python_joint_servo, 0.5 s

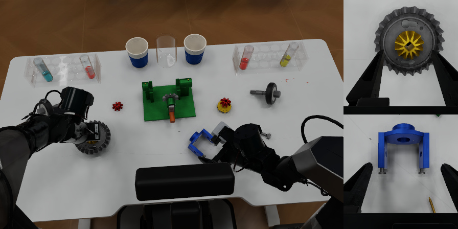R joints 37 100 -20 -41 5 -6, 267 -116 44, 53 53 -66, 71 -71 0, 95. L joints -18 101 -59 27 6 -18, 315 248 78, 34 0 -94, 1 -100 0, 62. Camera -31 16 819, 47 -2 -88, -7 -100 -1
right.servo_j([0.649, 1.749, -0.343, -0.722, 0.080, -0.110])
right.gripper.move(0.095)
left.servo_j([-0.322, 1.755, -1.029, 0.466, 0.097, -0.313])
left.gripper.move(0.062)

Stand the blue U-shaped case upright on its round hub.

right.servo_j([0.657, 1.751, -0.359, -0.698, 0.079, -0.109])
left.servo_j([-0.326, 1.753, -1.029, 0.469, 0.098, -0.313])
left.gripper.move(0.061)
